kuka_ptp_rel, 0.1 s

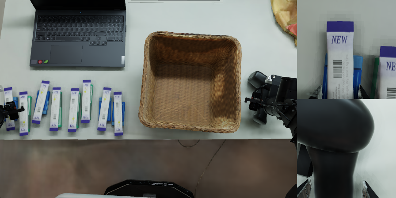R joints -11 113 77 -35 0 2, 428 -378 23, 30 -6 -95, -21 -98 0, 56. L joints 35 106 68 -26 10 20, 356 532 26, 43 10 -90, 24 -97 1, 40. Camera 214 24 914, 23 1 -97, 6 -100 0

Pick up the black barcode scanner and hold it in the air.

R: PTP_REL {A1 -0.01, A2 0.02, A3 0.02, A4 -0.01, A5 0.06, A6 0.18}
R: GRIP(13.6)
L: PTP_REL {A1 0.02, A2 0.01, A3 -0.08, A4 0.15, A5 0.06, A6 0.04}
L: GRIP(39.8)
